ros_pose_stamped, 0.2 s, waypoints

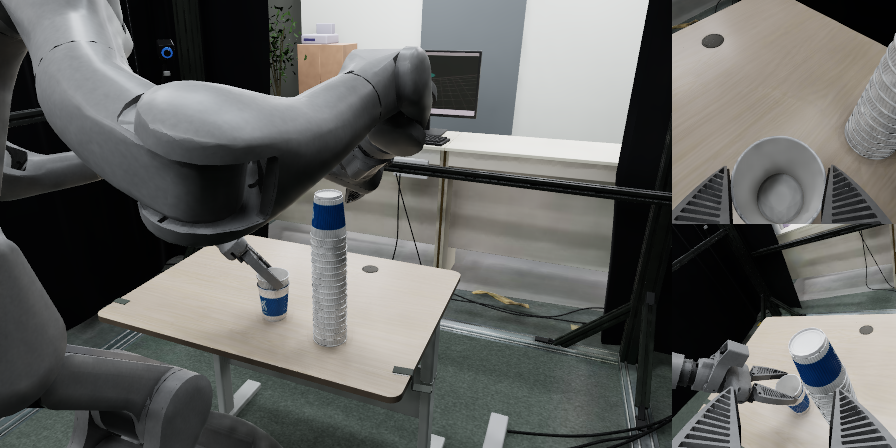R 370 -322 397, 60 60 -53, 43 -80 -42, 81. L 513 -106 110, 44 -43 -79, -70 -72 0, 81. Camera -447 -720 682, 84 39 -36, 42 -91 -1
right_pose: {position: {x: 0.3703, y: -0.3224, z: 0.3973}, orientation: {x: -0.867, y: -0.119, z: -0.384, w: 0.295}}
right_gripper: {position: 0.0812}
left_pose: {position: {x: 0.5127, y: -0.1065, z: 0.1098}, orientation: {x: 0.876, y: -0.356, z: 0.301, w: 0.124}}
left_gripper: {position: 0.0815}

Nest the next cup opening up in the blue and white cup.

right_pose: {position: {x: 0.3701, y: -0.3225, z: 0.3972}, orientation: {x: -0.867, y: -0.119, z: -0.384, w: 0.295}}
right_gripper: {position: 0.0828}
left_pose: {position: {x: 0.5127, y: -0.1064, z: 0.1099}, orientation: {x: 0.876, y: -0.357, z: 0.301, w: 0.124}}
left_gripper: {position: 0.0812}
